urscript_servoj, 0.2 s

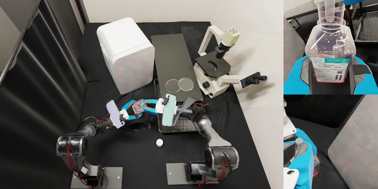R joints 1 83 -42 89 61 -8, 332 -10 212, 41 87 -29, 88 -29 36, 10. L joints 2 96 -27 66 -58 133, 365 25 105, 52 -78 -34, -84 -42 -35, 79. Camera -93 9 1052, 51 -1 -86, -4 -100 -1
servoj([0.0200, 1.4451, -0.7371, 1.5607, 1.0672, -0.1454]) # right
rq_move(237) # right
servoj([0.0345, 1.6839, -0.4634, 1.1563, -1.0092, 2.3295]) # left
rq_move(112) # left

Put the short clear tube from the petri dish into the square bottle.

servoj([0.0175, 1.4482, -0.7358, 1.5553, 1.0726, -0.1437]) # right
rq_move(246) # right
rq_move(185) # left
